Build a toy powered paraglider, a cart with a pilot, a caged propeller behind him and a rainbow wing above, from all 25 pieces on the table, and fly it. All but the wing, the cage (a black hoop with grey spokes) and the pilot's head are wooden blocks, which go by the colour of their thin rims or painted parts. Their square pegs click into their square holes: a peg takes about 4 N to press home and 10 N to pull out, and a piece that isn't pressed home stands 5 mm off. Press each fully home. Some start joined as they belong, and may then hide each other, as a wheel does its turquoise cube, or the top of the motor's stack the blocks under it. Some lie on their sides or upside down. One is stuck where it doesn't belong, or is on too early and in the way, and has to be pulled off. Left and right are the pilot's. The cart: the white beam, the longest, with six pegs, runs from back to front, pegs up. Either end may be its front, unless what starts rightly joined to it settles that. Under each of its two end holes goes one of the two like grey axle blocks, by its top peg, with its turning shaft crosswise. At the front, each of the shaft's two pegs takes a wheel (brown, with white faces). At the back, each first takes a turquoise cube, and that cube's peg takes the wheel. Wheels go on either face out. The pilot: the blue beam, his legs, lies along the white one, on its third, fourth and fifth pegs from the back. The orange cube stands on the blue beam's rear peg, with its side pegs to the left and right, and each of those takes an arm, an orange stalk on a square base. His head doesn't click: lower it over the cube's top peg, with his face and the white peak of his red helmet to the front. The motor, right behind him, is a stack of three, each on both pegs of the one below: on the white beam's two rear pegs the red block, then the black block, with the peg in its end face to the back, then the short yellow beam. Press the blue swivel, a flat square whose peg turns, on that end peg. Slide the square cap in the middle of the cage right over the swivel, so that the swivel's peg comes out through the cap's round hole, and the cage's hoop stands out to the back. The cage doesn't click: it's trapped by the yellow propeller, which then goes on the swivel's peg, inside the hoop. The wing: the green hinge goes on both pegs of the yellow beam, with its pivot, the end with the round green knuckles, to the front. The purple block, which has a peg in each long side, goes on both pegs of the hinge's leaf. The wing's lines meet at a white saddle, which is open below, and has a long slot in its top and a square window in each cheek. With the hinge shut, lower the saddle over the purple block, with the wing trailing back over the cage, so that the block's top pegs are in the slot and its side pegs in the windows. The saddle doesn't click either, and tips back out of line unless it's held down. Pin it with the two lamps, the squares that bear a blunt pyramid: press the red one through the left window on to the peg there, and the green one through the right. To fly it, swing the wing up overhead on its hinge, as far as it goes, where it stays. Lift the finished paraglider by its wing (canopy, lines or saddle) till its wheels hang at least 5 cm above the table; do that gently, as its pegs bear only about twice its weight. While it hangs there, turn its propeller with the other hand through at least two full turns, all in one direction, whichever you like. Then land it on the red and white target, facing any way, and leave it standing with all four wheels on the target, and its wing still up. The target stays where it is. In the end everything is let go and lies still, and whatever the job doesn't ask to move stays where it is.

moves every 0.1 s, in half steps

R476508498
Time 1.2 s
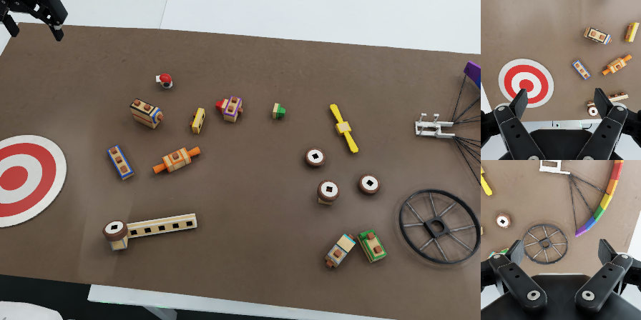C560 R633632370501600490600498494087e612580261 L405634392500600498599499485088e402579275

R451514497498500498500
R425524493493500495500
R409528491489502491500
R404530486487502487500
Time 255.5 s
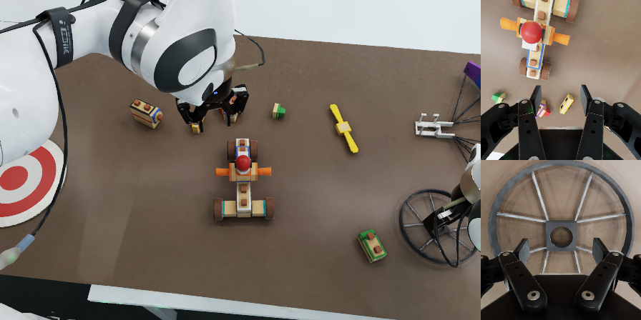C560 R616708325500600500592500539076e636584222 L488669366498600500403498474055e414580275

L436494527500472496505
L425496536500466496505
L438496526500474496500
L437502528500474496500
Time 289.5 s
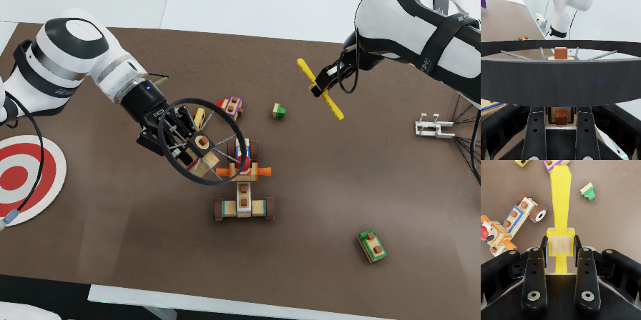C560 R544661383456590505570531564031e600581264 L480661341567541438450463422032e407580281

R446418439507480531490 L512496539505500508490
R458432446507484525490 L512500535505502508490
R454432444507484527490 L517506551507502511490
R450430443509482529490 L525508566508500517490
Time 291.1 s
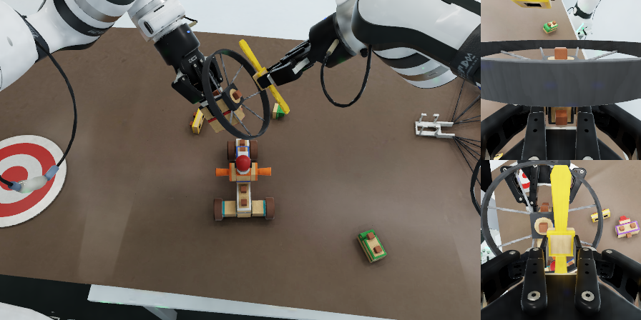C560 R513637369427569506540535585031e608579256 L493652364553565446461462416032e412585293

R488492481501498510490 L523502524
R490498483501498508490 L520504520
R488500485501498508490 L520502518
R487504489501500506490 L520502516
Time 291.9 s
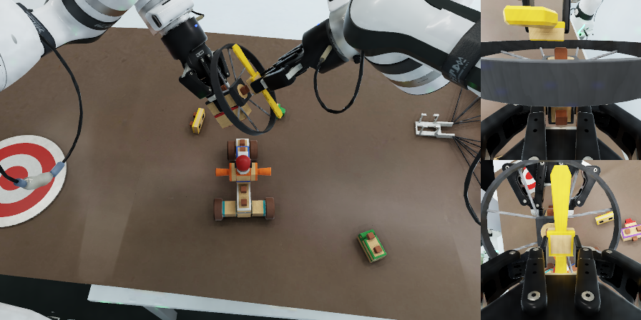C560 R510638368426567505539536585031e607579256 L496650365553566446461462416032e413585294

R497496494 L508510515
R497494494 L508510515
R497494494 L508510515
R499496492 L505506512
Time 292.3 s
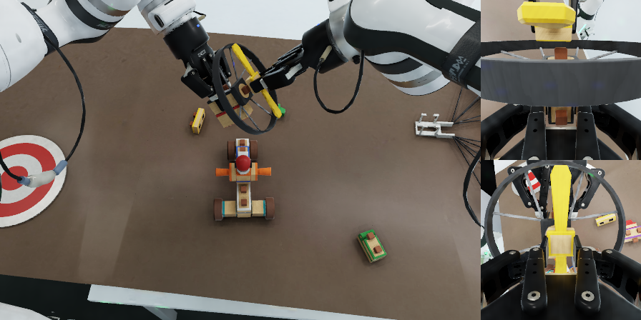C560 R510638368426567505538536585031e607579256 L497651366553566446461462416032e413586295

R499496492 L503504508
R501496492
R501494494 L496498500
R503494494 L496496498
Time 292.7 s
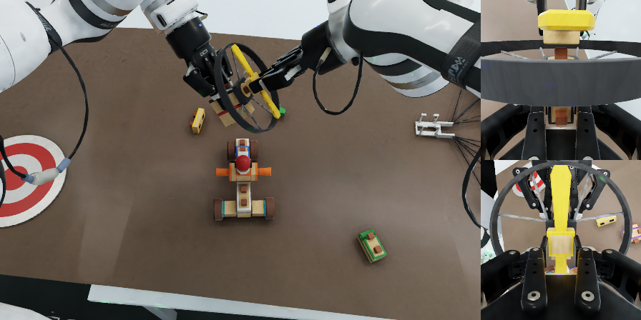C560 R509638368425566505538536585031e607579256 L498652367553566446461462416032e414587296

R503494494 L496496496
R503494494 L496498496
R503494494 L498498496
R502496496 L498498496
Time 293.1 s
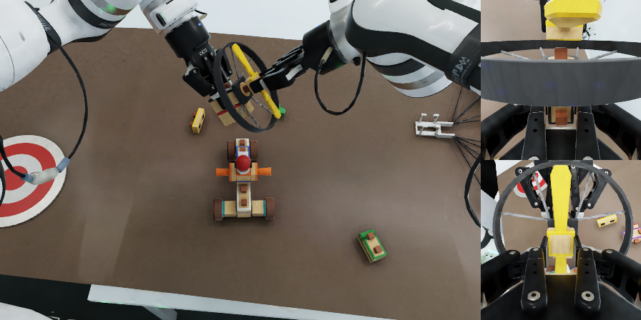C560 R510637368425566505538536585031e607578256 L497652367553566446461462416032e413587296

L497498494
L497498494
L497498494
L497498494
L498498496
L498498496
L498500496
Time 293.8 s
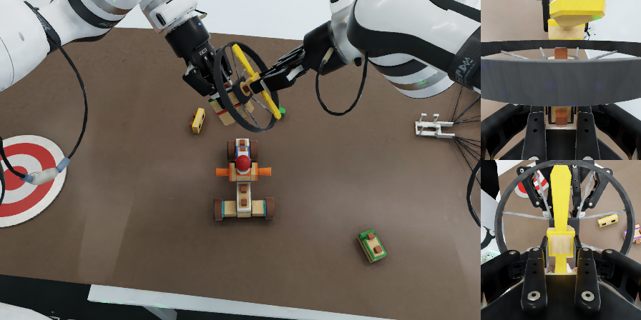C560 R510637367425565505538537585031e608578255 L497651367553566446461462416032e413587296

L498500496
L498502496
L498502496
hold
hold
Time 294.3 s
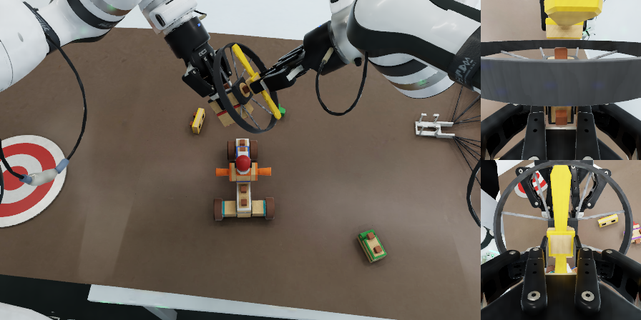C560 R510637367425565505538537585031e608578255 L497651367553566446461462416032e413586296

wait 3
L504494500
L508490499500498496490
L508490499
L508490499
L508492501
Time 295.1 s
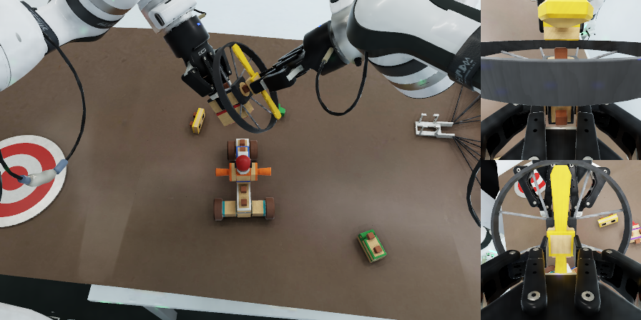C560 R510637367425565505538537585031e608578255 L497651367553566447461463416032e413586295

L508494501
L508494501
L510494501
L510494501
L510494501
L508494501
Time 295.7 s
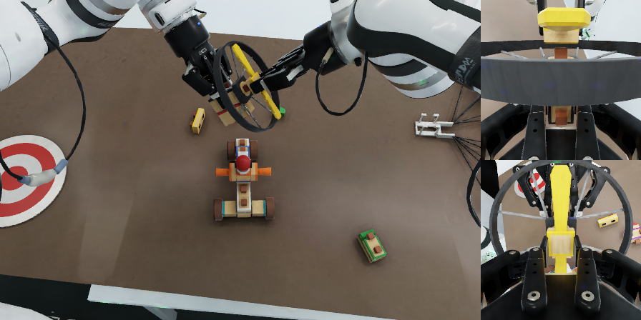C560 R510637367425565505538537585031e608578255 L498650367554565447461463416032e413586295

L506496501
L506498501
L504500502
hold
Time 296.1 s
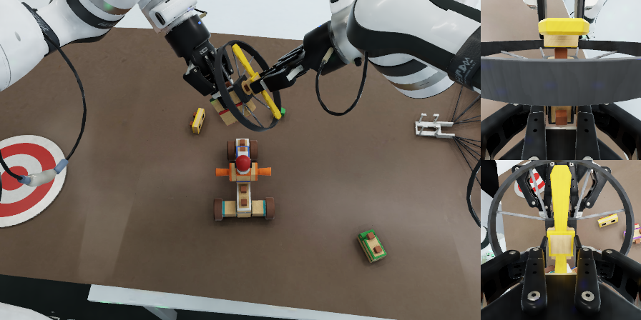C560 R510637367425565505538537585031e608578255 L498650366554565446462463416032e413586295

L502500502
hold
hold
L502500502
L504500502
L504498502
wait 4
L502498502
L502498502
L502496502
L504496502
L504498500
hold
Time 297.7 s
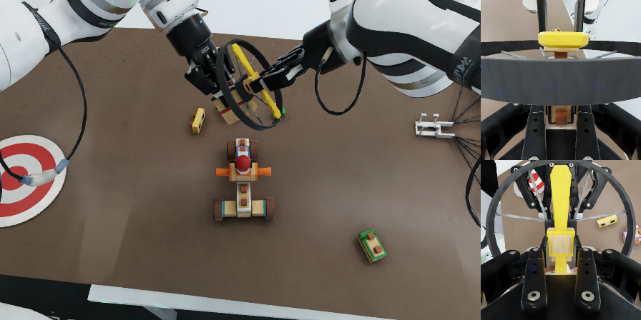C560 R509637367425566506538536585031e608578256 L499649367554565447462463415032e413586295

L502500500
L504498500
L506496499
L508494499
L510494501
L508494501
L506496501
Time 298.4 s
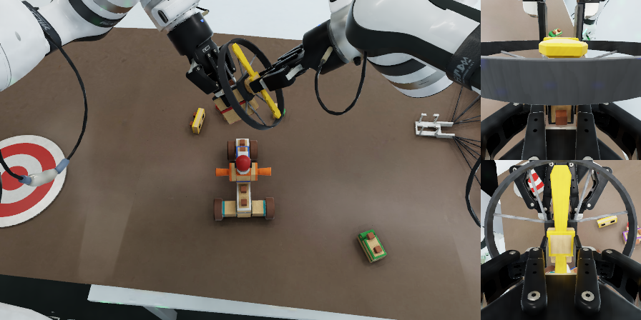C560 R510637368425566506538536585031e608578256 L500648367554565447462463415032e413586295

L506496499
L506496499
L506496499
L506496499
L506498499
L504498500
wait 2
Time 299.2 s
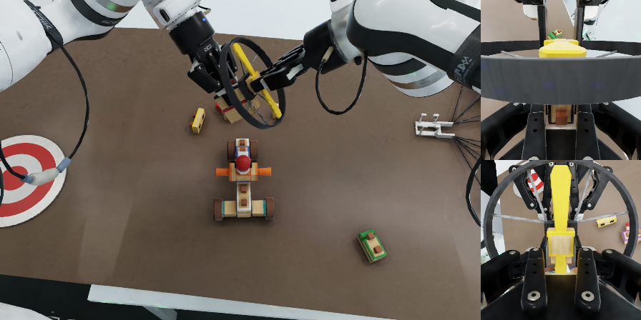C560 R510637368425566506538536585031e608578256 L501648367554565447462463415032e414586296

R500502496
R500502496
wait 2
R496506496 L506492497
R492510497 L514486497
R487512495 L522480496
R483516496 L526474495502500498490
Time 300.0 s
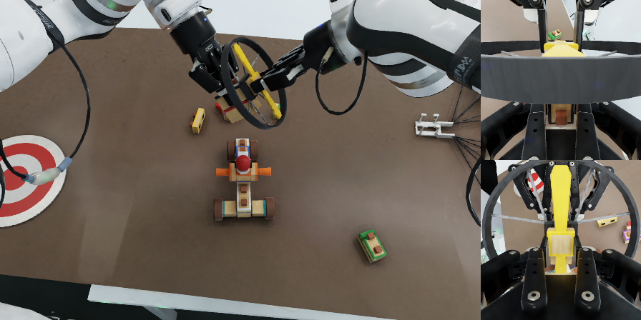C560 R510637367425566505538536585031e608578256 L501648366554565447462462416032e414586296

R481520494 L533468493
R477524492500500498490 L539460492
R475524492 L539460492
R475524492 L539460490
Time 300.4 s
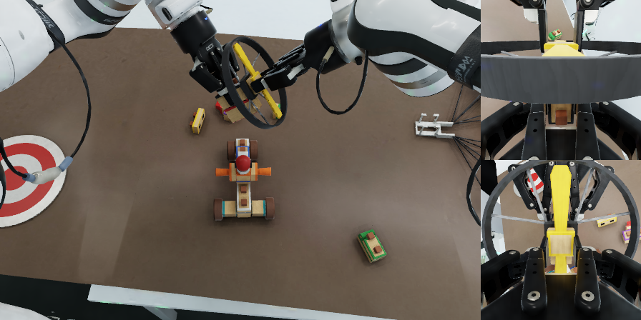C560 R510637368425566505538536585031e608578256 L501648367554565447462462416032e414587296

R475524490 L539462490
R475526490 L539462490
R475526490 L537462490
R475526490 L537464490
R483516494 L529470491
R489510495 L523478492
R496504496500500500490 L519482492
R496502496 L518484494
R496502496 L514488495
R496502496 L508492495
R496502496 L504496496
R496502496 L500500496
R496502496 L496504498
R496502496 L496504498
R496502496 L496504498
R496502496 L496504498
R496502496 L496504498
R496502496 L496504498
hold
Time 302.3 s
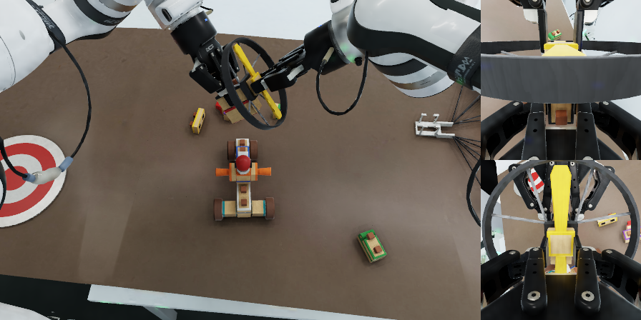C560 R510638367425566505538537585031e608578256 L501648366554565446461462416032e414587296

hold
hold
hold
R500496500
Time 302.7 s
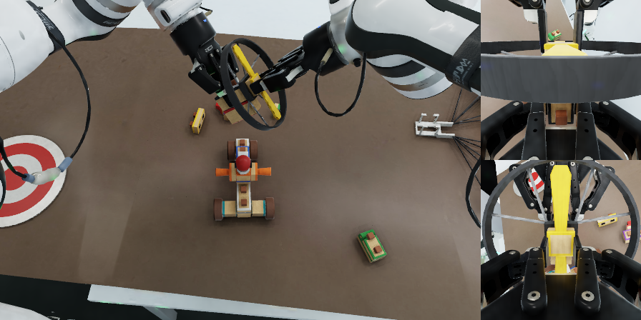C560 R510638367425566506538536585031e608578255 L501648366554564446461463416032e414586296

hold
hold
hold
hold
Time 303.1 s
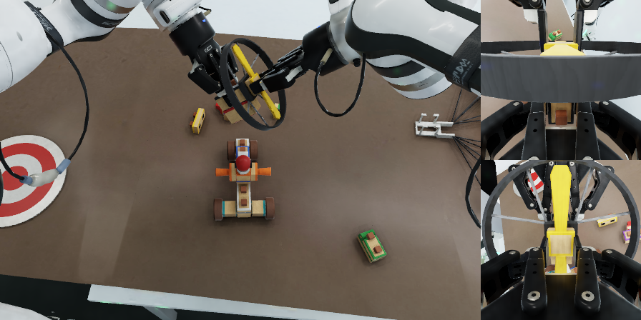C560 R510638367425566506538536585031e608578255 L501648366555565447461464415032e414586295

hold
hold
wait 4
R502498500500500500517
R502498500500500500517
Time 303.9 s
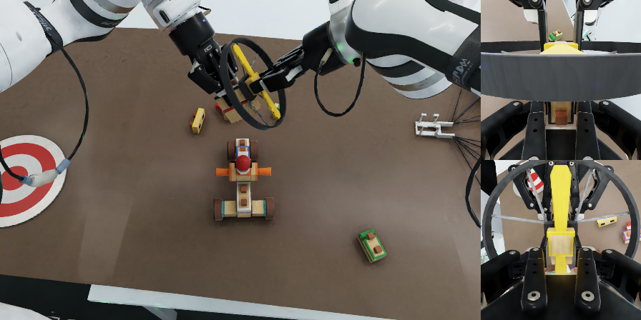C560 R509638367425566506538536585034e608578255 L501648367555565447461464415032e414586295

R502498500500500500517
R502498500500500500510
L498504500
L498506500
L498506500
L498506500
L498506500
L498506500
L498506500
R522480498 L498506500
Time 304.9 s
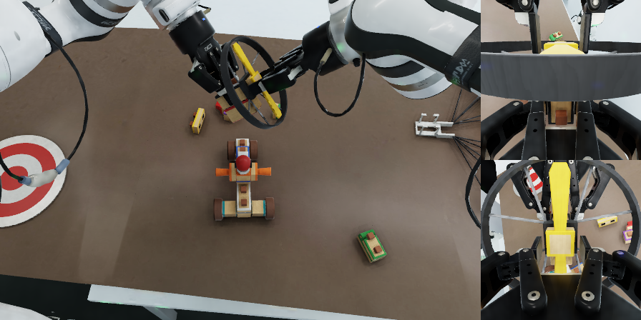C560 R509638367425566506538536585048e608578255 L501647366556564448461464415032e413586295

R542464498 L498506500
R565452489 L498506500
R583444482498500498500 L498506500
R572452481 L498504500
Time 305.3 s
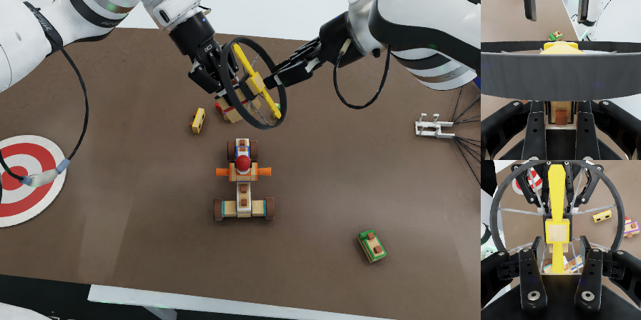C560 R516634367426567506539535585048e612578254 L501648366555565447461464415032e414586295

R571478465493504493500 L499500488504504504490
R570508453489508487500 L502496476508508503490
R573530442486512483500 L503494466512510501490
R570542435486512481506 L502492460520514500490
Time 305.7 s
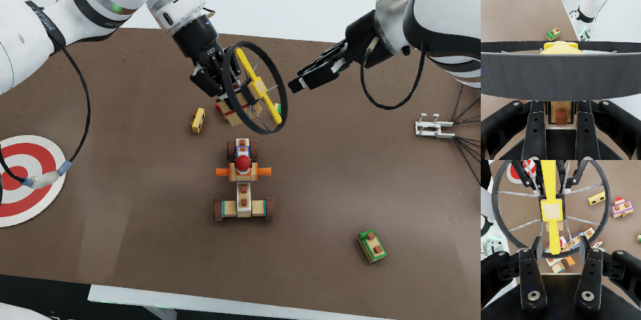C560 R528633363432573505546537581048e619578248 L502648364552566447459465416032e414586294

R569546429488512481506 L499494454526518499490
R567548427488512481506 L497498450532520499490
R549534443491510487500 L498498460526514497490
R549538445491510487500 L496504460528514497490
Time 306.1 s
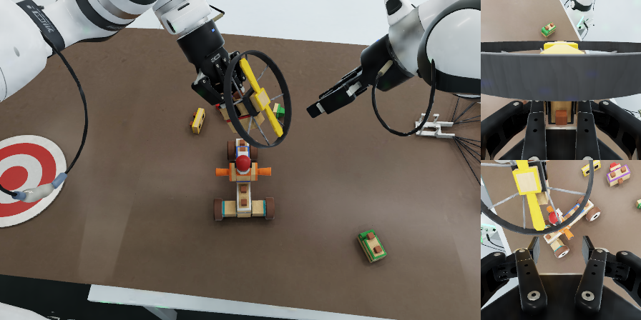C560 R537640354440580504554537576054e625579242 L503648359547572449451473417032e414584289

R551544445490512485500 L494508460528516499490
R556554440490514481500 L494514458530520499490
R543540449493510487500 L496510464524514500490
R545540447495512486507 L496510464526516499490
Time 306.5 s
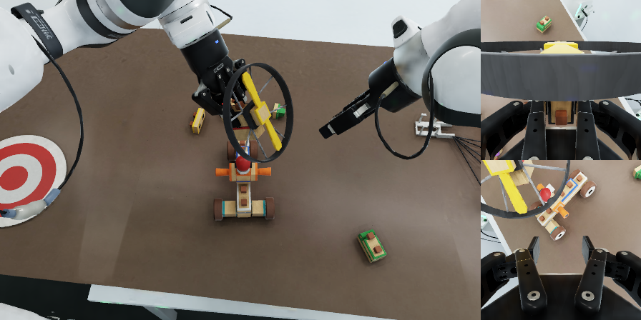C560 R544647348448585503562535570054e628579237 L503649354543577453444481419032e414582284

R549544445494512484507 L494514464528518499490
R556554440492516481506 L494516460530522499490
R543542449495512486500 L495512466524516500490
R543544449495512486500 L494514464524518500490
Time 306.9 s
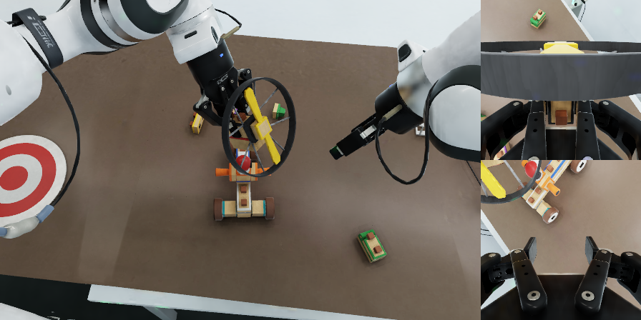C560 R549654342455589502568532565060e629580232 L503651351539581456438488423032e413581280

R547548449494514484500 L493518467526520499490
R553556444494516481500 L494522464528522499490
R542542454497512486500 L495516470522518500490
R541544452496512484500 L493516469524518500490
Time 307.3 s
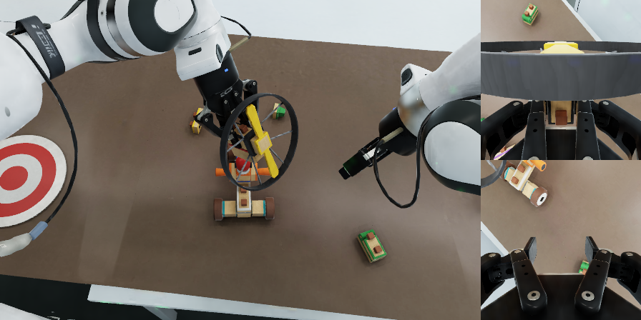C560 R556663335465594501576528559060e630581227 L504655346533586461430495429032e413580275

R545548449496514484500 L493520469524520502490
R551558445496516480500 L493524467526524501490
R540544456499512486500 L493518473522518502490
R542548456499514486500 L493520473522520502490
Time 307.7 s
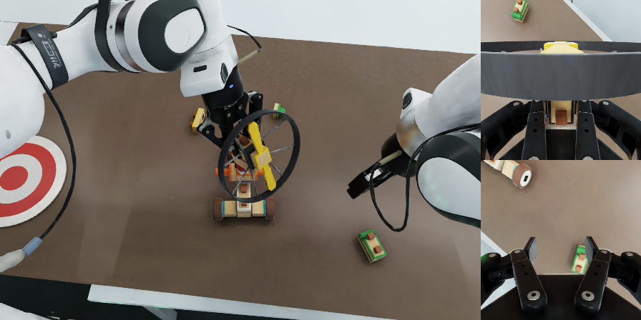C560 R561670329473596500581522554060e630582223 L504658343528589465424499435032e413579272

R544550455500516484500 L491522475524522502490
R547560451500518480500 L491526471526526501490
R536546462501514486500 L491520475520520500490
R535550464503514486500 L491520475520522502490
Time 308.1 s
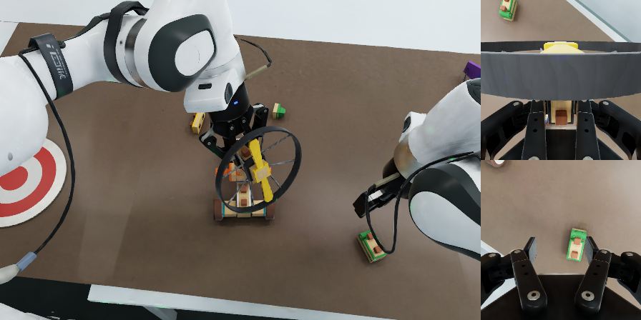C560 R567680322484599498587515546060e629582219 L505662339523593470416503445032e413579269

R537554466503514486500 L490524477522524504490
R541566464504516481500 L490528477524526504490
R531550473505512485500e480506466 L492522481520520502490
R530556475505512487500 L492524479520524502490
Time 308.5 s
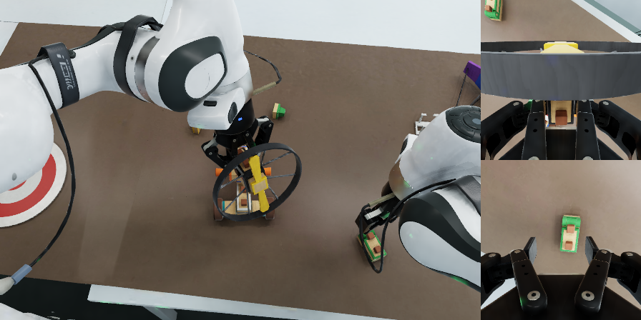C560 R572689316493600497591507540060e626583217 L505666337517595475411504455032e413579267

R530562477505514487500 L490530479522528504490
R528562481505512487500 L490530481523528506490
R521562488505508491500 L492538479525532508490
R514560497506504495500 L492544479525538510490
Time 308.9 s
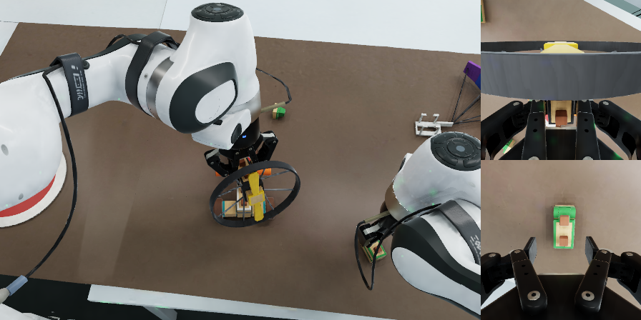C560 R575698312499600498594502535060e624582215 L505671335510598482405503468032e413579266

R507542505 L490552483527544511490
R505528510 L491558489525546514490
R503514514 L493542495519534508490
R502508516 L496540504515528507490
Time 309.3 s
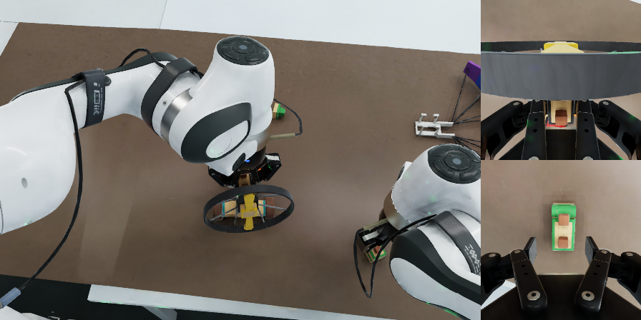C560 R576701311499600499594501535060e624582216 L504678333500600491401499486032e414579265

R502506516 L497538514513524505490
R502506516 L500538518511522505490
R501506514 L503534514506518503490
R501506510 L505528512504514502490
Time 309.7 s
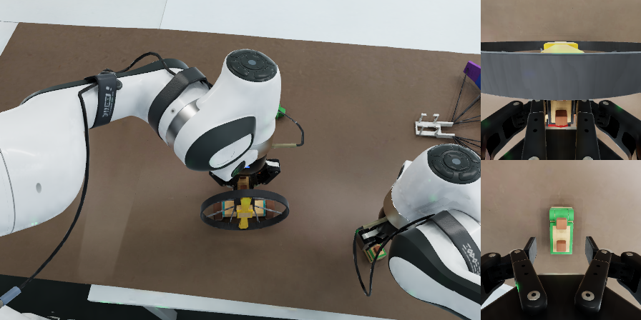C560 R576702312499600500594501534060e623582216 L503682334496600496400496495032e415579267

R501502506 L505524514502510500490
L504520516502506500490
R498496502 L504518516502506498490
R498494502 L504518518
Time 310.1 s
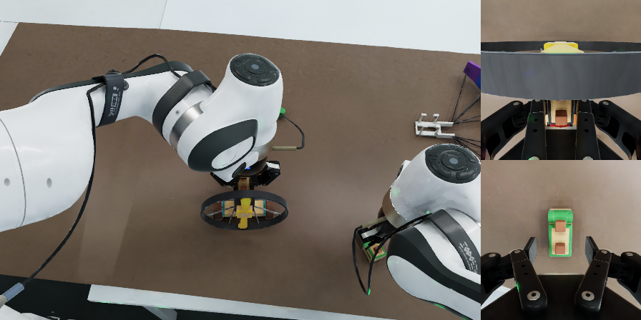C560 R576703313500600500594500534060e622581217 L503685336495600496400495497032e416580269

R500496500 L504516520
L502512518
L499508514
L499506512
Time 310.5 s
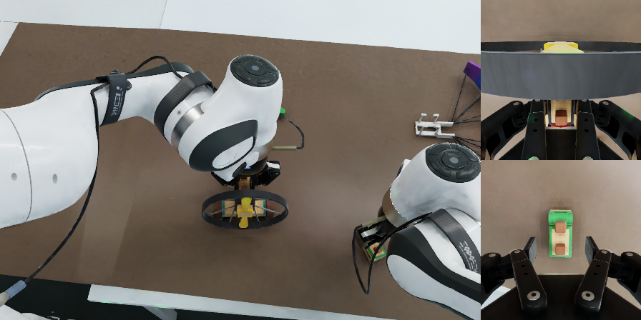C560 R576702313500600500594500534060e622581217 L504687337496600496400496498032e417580270

L501504512
L501502512
L501502512
L501504508
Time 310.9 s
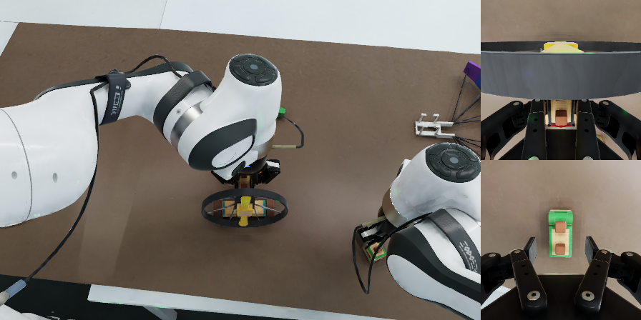C560 R576702313500600500594500534060e622581217 L504687338496600497400496499032e417580270

L500504504
hold
hold
hold
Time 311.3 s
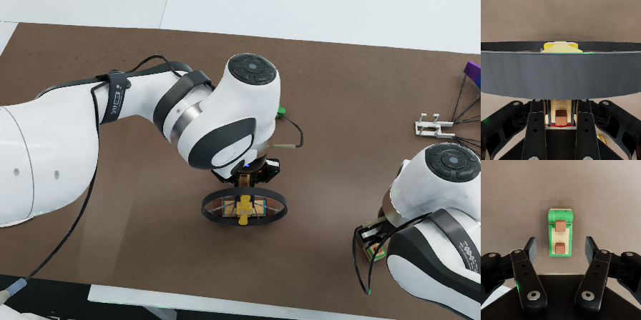C560 R576702313500600500594500535060e622581217 L504687338497600497400496499032e417580271

hold
hold
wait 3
L498504502502498500490
L498508504502496498490
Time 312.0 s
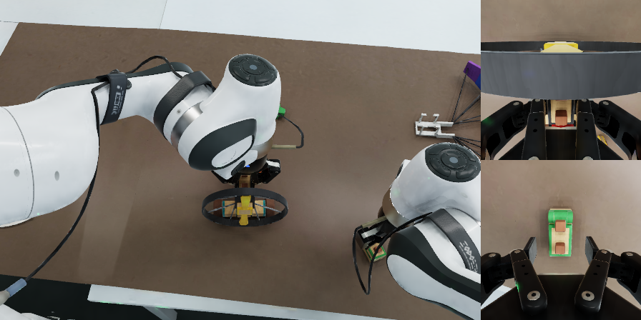C560 R576702313500600500594500535060e622581217 L504687338497600497400497500032e417580271

L498508502
L498506500
hold
L500502498
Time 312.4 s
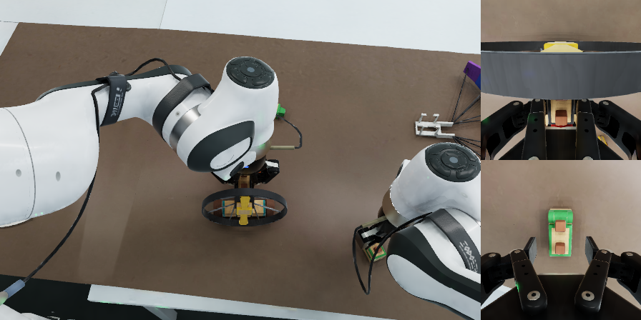C560 R576702313500600500594500535060e622581217 L504689339497600498400497499032e417580271

hold
hold
hold
L500500498
L500500498
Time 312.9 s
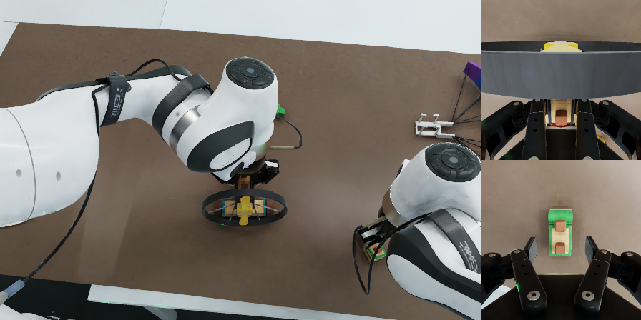C560 R576702313500600500594500535060e622581217 L504689339497600498400497498032e417580271

L500502498
hold
hold
hold
L500500500
hold
L500502500
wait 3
L500502500
hold
L500502500
L502502500
L502502500
L502504500
hold
hold
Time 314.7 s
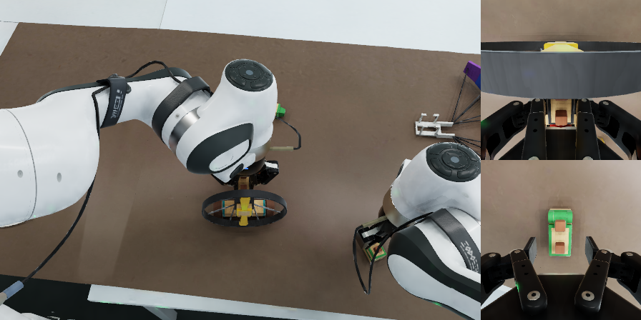C560 R576702313500600500594500535060e622582217 L503690339498600498400498498032e417580271

hold
L502508500
L502512500
L500512500
L500510500
L500506500
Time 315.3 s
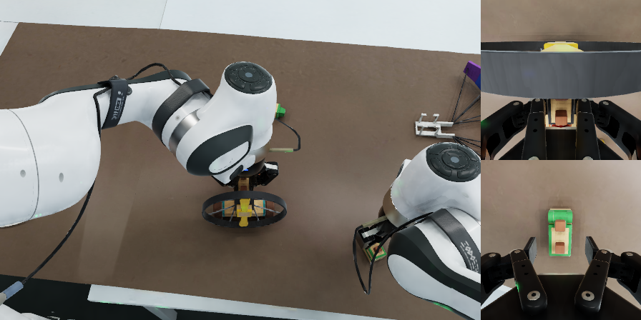C560 R576702313500600500594500535060e622582217 L503691338498600498400498498032e417580271

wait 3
L500508500
L500514498
L498520498
L498526498
L496530496
L496536496498500502490
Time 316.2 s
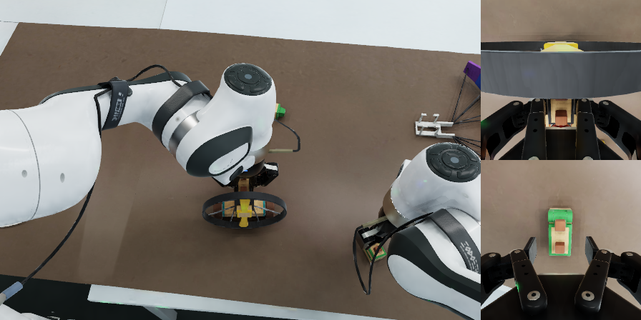C560 R576702313500600500594500535060e622582217 L504691338498600498400498498032e417580271

L493540495
L493544495
L493544495
L491548495496500504490
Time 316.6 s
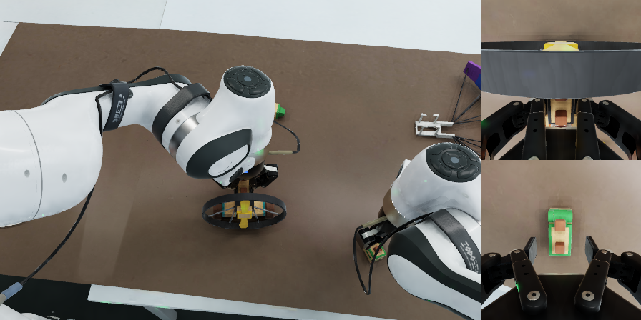C560 R576702313500600500594500535060e622582217 L504692338498600498400498498032e417580272

L491554493
L489560493494500505490
L489560493494500505490
L489560493494500505490
L489560493494500505490
L489560493494500505490
L489560493494500505490
L489560493494500505490
L491544495496500502490
L496530496
L498514498498500502490
L500498500
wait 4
L500498500500500502517
L500498500500500502517
L500500500500500502517
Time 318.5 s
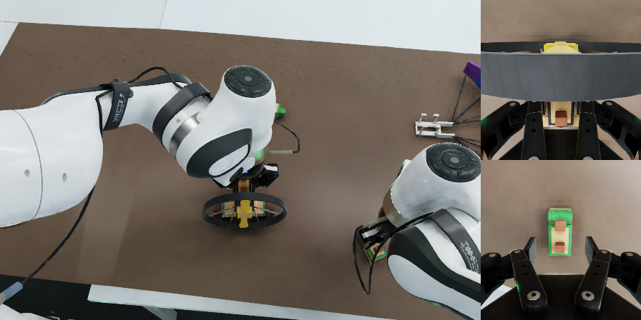C560 R576702313500600500594500535060e622582217 L504692338498600497400498498043e417580272

L500500502500500500511
hold
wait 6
L500474502
L500448502
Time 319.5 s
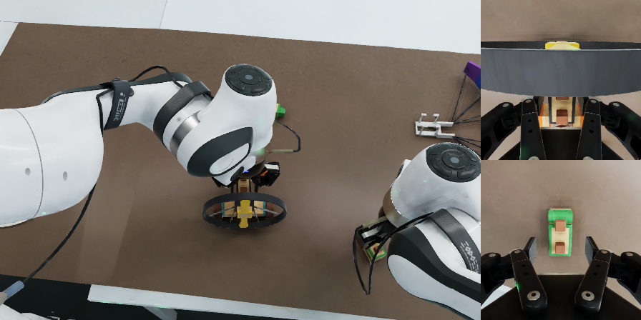C560 R576702313500600500594500535060e622582217 L504692339498600497400498497049e417580272

L500406502
L498374500
L485376514502490500500
L475390527502480500500
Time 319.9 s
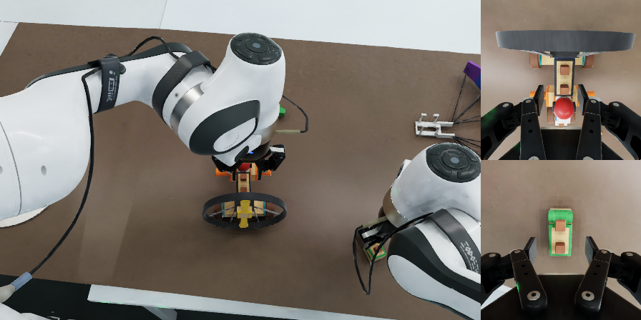C560 R576702313500600500594500535060e622582217 L505677341497600498400497495049e416580270

L463430548502466498511
L456464563500458498511
L465486550500466498511
L465500552498464498511
